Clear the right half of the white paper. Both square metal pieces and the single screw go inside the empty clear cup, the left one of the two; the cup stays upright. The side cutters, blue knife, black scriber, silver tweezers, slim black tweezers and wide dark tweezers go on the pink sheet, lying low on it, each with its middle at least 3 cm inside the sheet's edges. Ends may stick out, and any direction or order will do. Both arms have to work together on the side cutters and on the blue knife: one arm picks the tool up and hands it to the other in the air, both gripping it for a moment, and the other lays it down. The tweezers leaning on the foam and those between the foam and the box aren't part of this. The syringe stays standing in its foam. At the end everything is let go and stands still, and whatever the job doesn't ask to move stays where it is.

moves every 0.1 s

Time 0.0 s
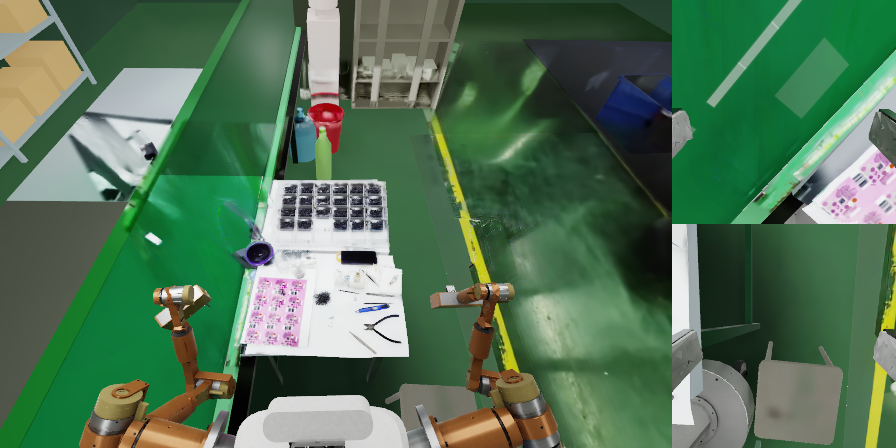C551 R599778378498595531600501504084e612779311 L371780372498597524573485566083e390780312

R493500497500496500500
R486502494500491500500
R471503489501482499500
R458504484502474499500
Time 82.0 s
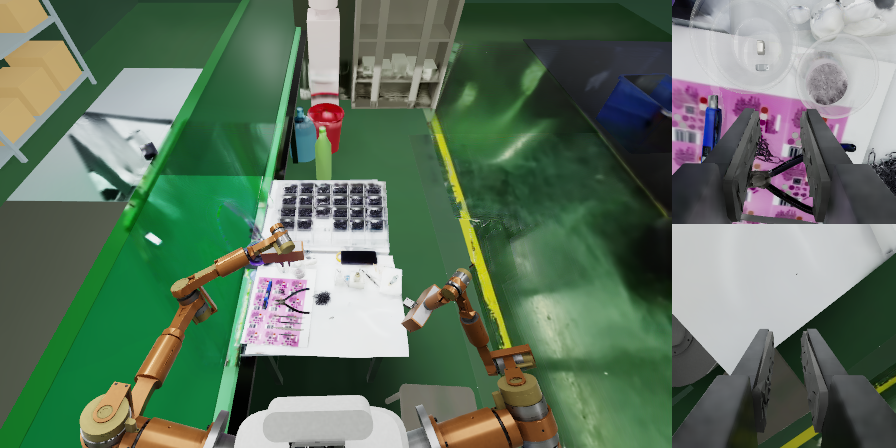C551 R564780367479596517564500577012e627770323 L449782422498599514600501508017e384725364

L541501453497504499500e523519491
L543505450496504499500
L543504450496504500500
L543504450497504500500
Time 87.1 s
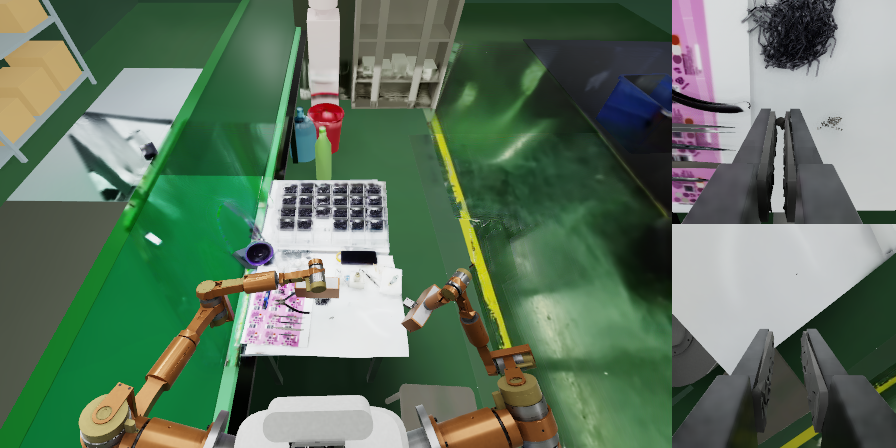C551 R564780367479596517564500577012e627770323 L479787390500600506600500498002e399725363

L457489548503496500498
L458492547503496500498
L458494548504496500498
L457497549504496500498e477501501
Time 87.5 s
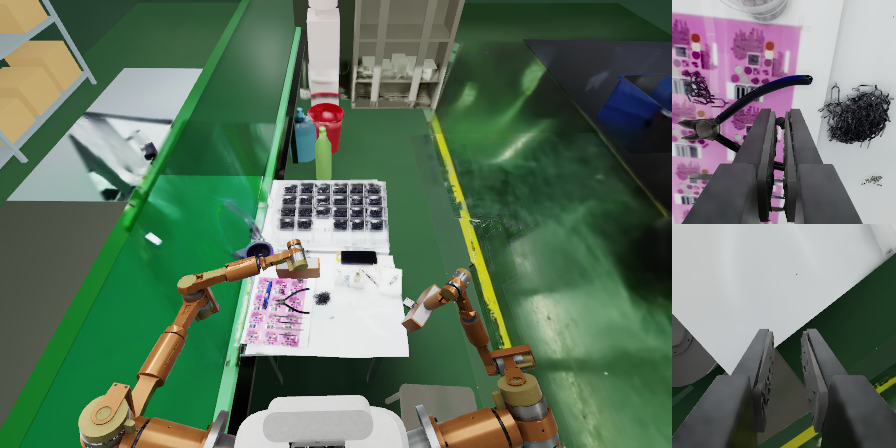C551 R564780367479596517564500577012e627770323 L461784410500599511600500503002e387721365

L456499549503495500498e481503499
L460501544503496500498
L463501542503496501498
L473500530502497501498
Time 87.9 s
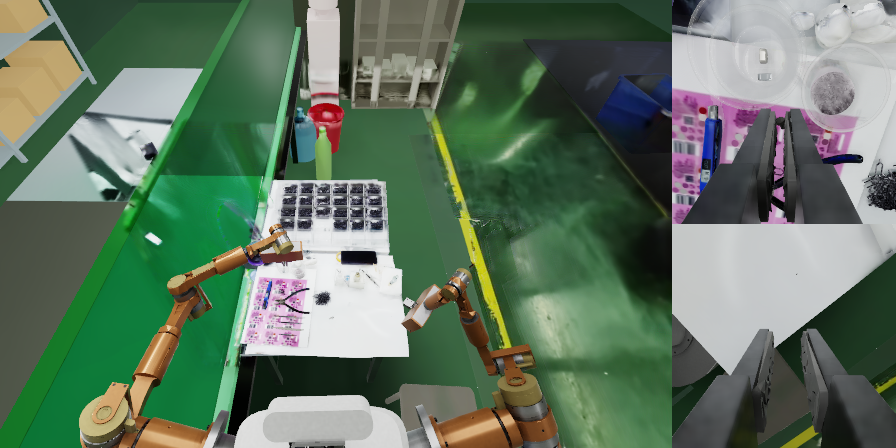C551 R564780367479596517564500577012e627770323 L444785428498599515600501510002e381721365

L484500517
L493500507
L498499502
hold
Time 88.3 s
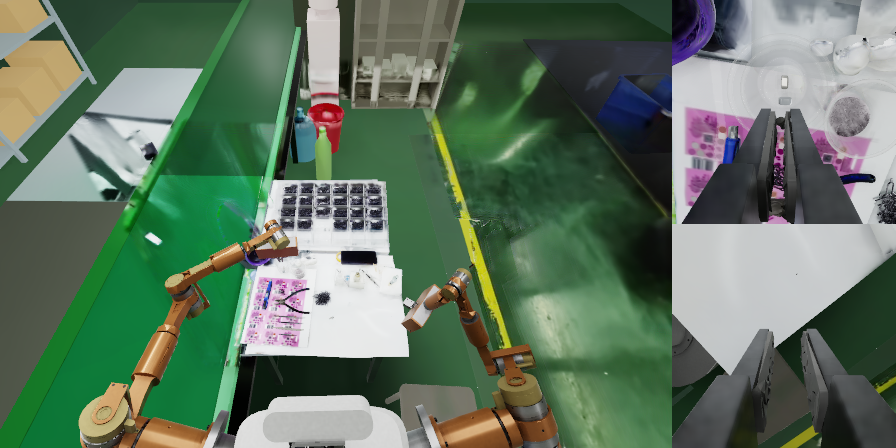C551 R564780367479596517564500577012e627770323 L441784432497599516599501511002e379720366

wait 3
L500510501
L499519503
L499530505
L500538506
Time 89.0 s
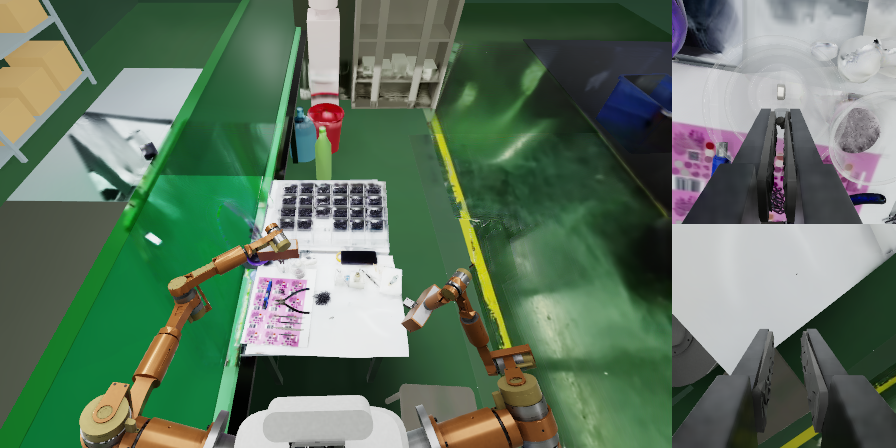C551 R564780367479596517564500577012e627770323 L441793434498599516599500510002e381723364

L500532504
L500525503
L500512502
L500503500
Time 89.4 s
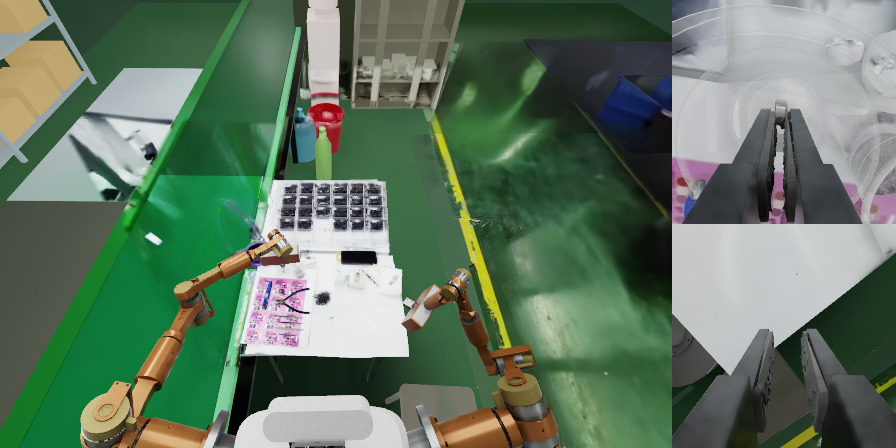C551 R564780367479596517564500577012e627770323 L441802435498599515599500510002e384727363

Le501505498
hold
hold
hold
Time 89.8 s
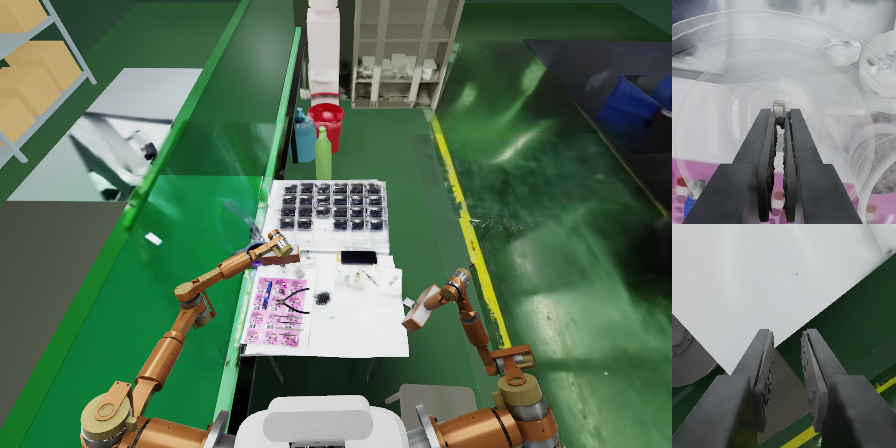C551 R564780367479596517564500577012e627770323 L441802435498599516600500510002e384728363

hold
L500500500500500500514
L500500500500500500507
hold
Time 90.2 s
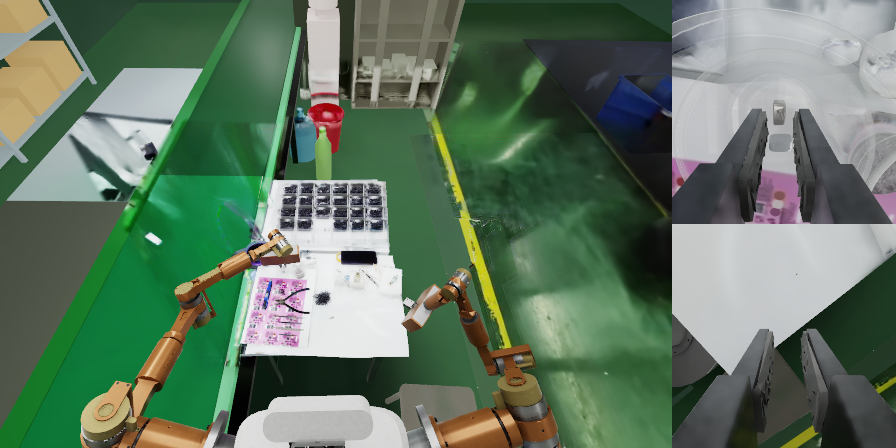C551 R564780367479596517564500577012e627770323 L441802435498599516600500510010e384728363

hold
hold
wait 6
L501494499
L501488498
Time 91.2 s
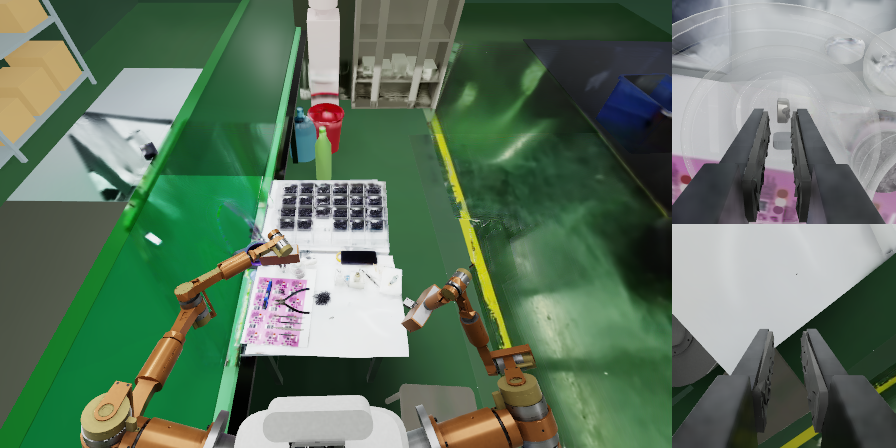C551 R564780367479596517564500577012e627770323 L441801434498599515600501510009e384727363

L500473495
L500459494
L500455492
L500457489
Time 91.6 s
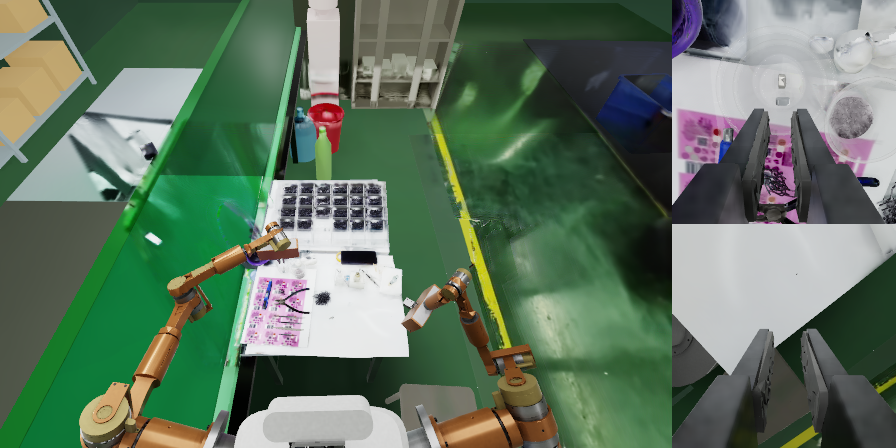C551 R564780367479596517564500577012e627770323 L442785431498599515600501510009e380722365

L499470491500500500527e494496501
L499482493500500500527e497501499
L500493495500499500509
hold
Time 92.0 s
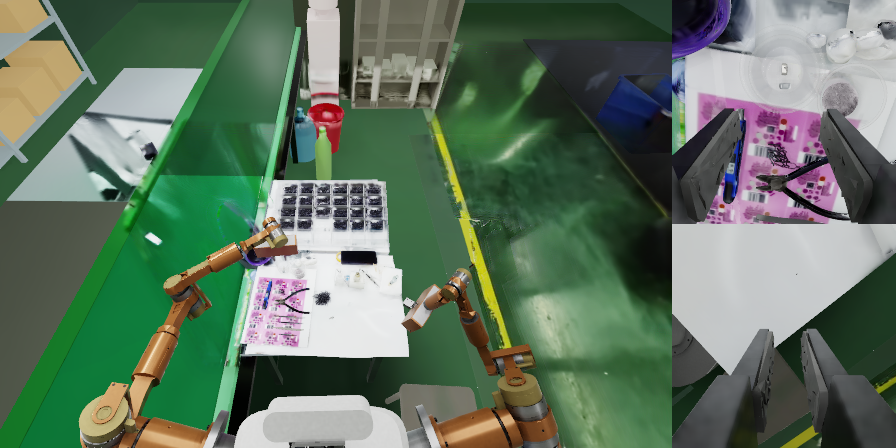C551 R564780367479596517564500577012e627770323 L441777429498599516599501510036e379721365

hold
hold
hold
hold
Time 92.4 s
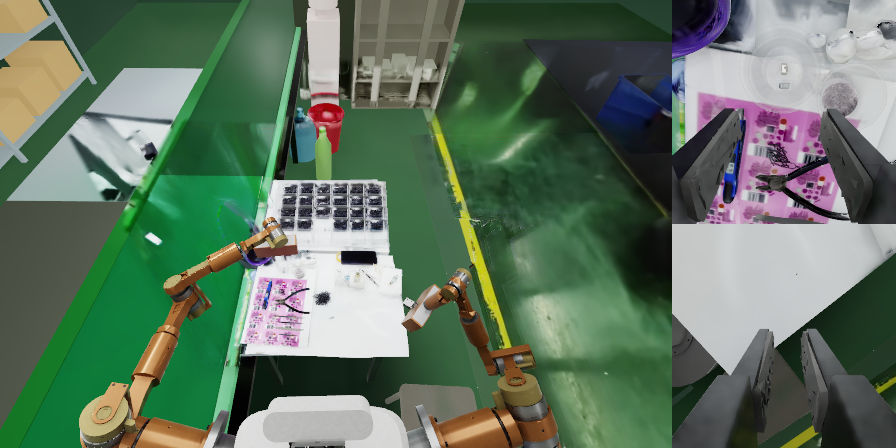C551 R564780367479596517564500577012e627770323 L441777429498599516599501510036e379721365

hold
hold
hold
hold
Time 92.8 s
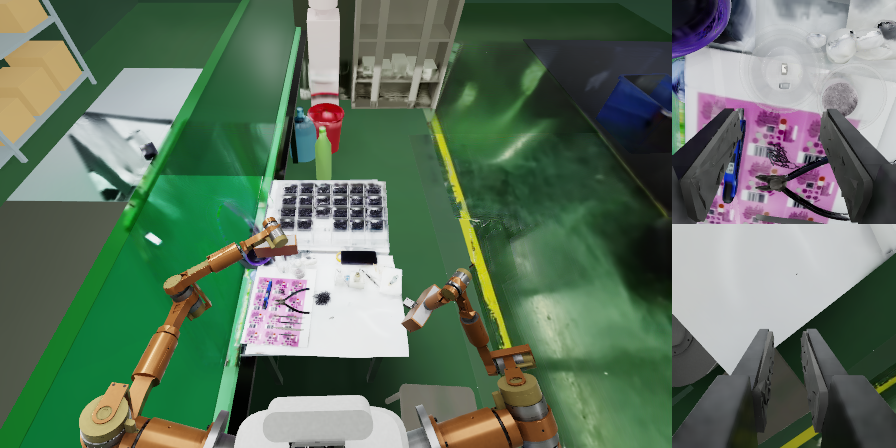C551 R564780367479596517564500577012e627770323 L441777429498599516599501511036e379721365

hold
hold
hold
hold
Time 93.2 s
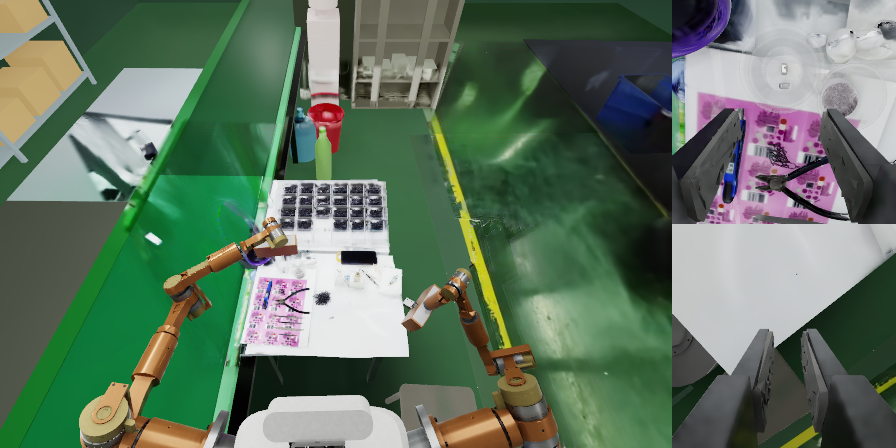C551 R564780367479596517564500577012e627770323 L441777428498599516599501511036e379721365

done
